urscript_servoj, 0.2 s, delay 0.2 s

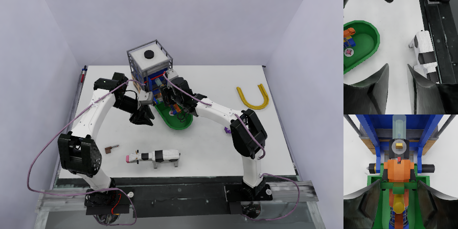R joints 40 117 88 -3 9 5, 450 40 144, 75 42 -51, 50 -87 2, 59. L joints -14 94 87 -80 62 77, 256 114 237, -16 -87 -46, -99 12 12, 28. Camera -169 60 981, 52 -3 -86, -3 -100 2
servoj([0.6966, 2.0413, 1.5311, -0.0524, 0.1489, 0.0917]) # right
rq_move(93) # right
servoj([-0.2377, 1.6372, 1.5253, -1.3882, 1.0892, 1.3505]) # left
rq_move(178) # left

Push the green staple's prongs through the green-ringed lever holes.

servoj([0.6968, 2.0406, 1.5232, -0.0551, 0.1503, 0.0899]) # right
rq_move(36) # right
rq_move(177) # left
